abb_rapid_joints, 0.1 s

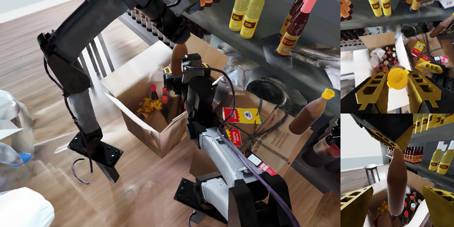R joints 40 56 29 28 5 -1, 284 -14 627, 82 57 1, 57 -82 1, 93. L joints -32 97 124 -77 -1 0, 337 21 705, 55 -32 -77, -52 -85 -2, 29. Camera -202 -189 1094, 53 24 -82, 42 -91 0
T_ROB_R: MoveAbsJ [39.9,56.0,29.1,27.6,5.1,-0.6], vmax, fine, tool0;
T_ROB_R: g_MoveTo 92.6;
T_ROB_L: MoveAbsJ [-32.2,97.3,124.4,-77.4,-1.5,0.2], vmax, fine, tool0;
T_ROB_L: g_MoveTo 28.7;

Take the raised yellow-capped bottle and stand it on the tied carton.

T_ROB_R: MoveAbsJ [39.9,57.7,29.0,23.0,6.2,0.4], vmax, fine, tool0;
T_ROB_R: g_MoveTo 93.0;
T_ROB_L: MoveAbsJ [-32.5,96.1,124.8,-74.9,-0.1,0.4], vmax, fine, tool0;
T_ROB_L: g_MoveTo 0.0;
